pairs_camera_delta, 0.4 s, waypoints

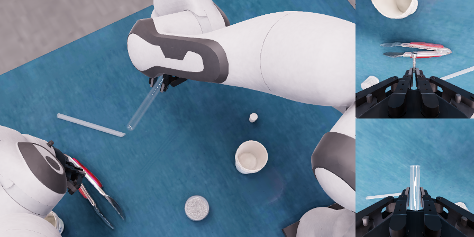R -43 -84 1035, -17 52 84, 88 46 -11, 19. L -225 121 985, 29 25 93, -62 -69 38, 5. Camera 1112, 0 -28 -96

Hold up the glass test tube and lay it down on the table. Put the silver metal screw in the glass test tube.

R: position x=+20 y=+3 z=-30 rotation rx=-18.6 ry=+22.0 rz=+38.0 grip=-19 | L: position x=+97 y=-30 z=-46 rotation rx=+10.3 ry=+18.0 rz=+24.6 grip=-5
